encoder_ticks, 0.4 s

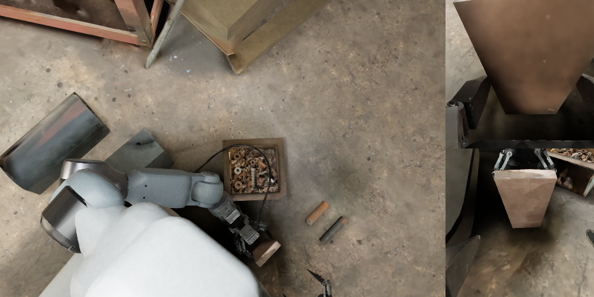R joints -91 25 -2 79 20 46 -40, 134 -258 140, 13 86 -50, 99 -14 2, 100. L joints 65 -66 24 -79 10 -8 39, 150 -138 64, -10 -85 -52, -99 12 -1, 78. Camera 130 13 1455, 14 11 -98, 63 -78 0
1017,2335,2028,2948,2277,2573,1589,100,2784,1292,2325,1153,2166,1955,2489,78

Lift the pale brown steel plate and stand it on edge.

1017,2335,2028,2948,2277,2573,1589,101,2786,1285,2312,1150,2167,1950,2495,36
